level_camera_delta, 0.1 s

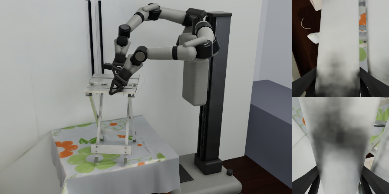R -150 514 1733, -14 98 11, -7 10 -99, 55. L -165 532 1540, -61 79 1, 4 3 100, 56. Camera 919, 0 34 94, 100 0 0

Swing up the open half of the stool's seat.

R496503509502500501459 L497498506503502500459
